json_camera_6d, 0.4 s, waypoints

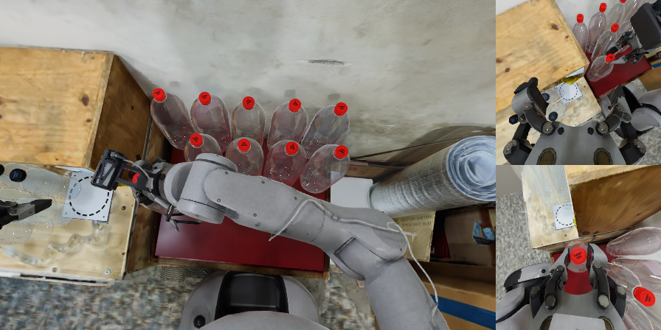R -242 31 641, -74 -3 68, 27 -93 26, 31. L -398 27 520, 42 -45 79, 84 52 -15, 121. Camera 974, 0 -27 -96
{"right": {"position": [-0.242, 0.031, 0.641], "rotation": [-0.620, -0.375, -0.689, 0.273, -0.927, 0.259], "gripper": 0.031}, "left": {"position": [-0.398, 0.027, 0.520], "rotation": [0.343, -0.728, -0.593, 0.839, 0.521, -0.154], "gripper": 0.121}}

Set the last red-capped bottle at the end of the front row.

{"right": {"position": [-0.243, -0.038, 0.659], "rotation": [-0.585, -0.466, -0.664, 0.426, -0.873, 0.238], "gripper": 0.017}, "left": {"position": [-0.398, 0.027, 0.520], "rotation": [0.343, -0.728, -0.594, 0.839, 0.522, -0.154], "gripper": 0.121}}
